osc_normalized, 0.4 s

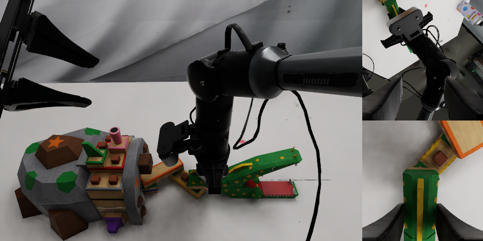R 308 -53 61, -3 -2 -100, 100 -3 -3, 32. L 259 109 323, 28 -75 -60, 84 -12 54, 44. Camera 27 -15 471, 73 4 -68, 0 -100 -5

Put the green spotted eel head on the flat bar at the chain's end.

[-0.111, -0.062, -0.012, 0.001, -0.016, 0.002, 0.61, 0.000, 0.000, 0.000, 0.000, 0.000, 0.000, 0.13]
